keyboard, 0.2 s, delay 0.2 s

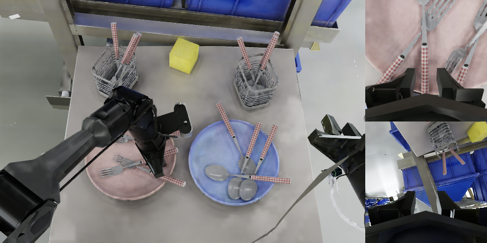R 303 613 296, 0 48 88, -93 -32 18, 32. L -26 823 321, 22 98 -4, -23 9 97, 32. Camera 860, 3 90 44, 100 -3 0

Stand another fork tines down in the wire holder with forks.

R> a1 f12 k3 e3 j4 L> x32
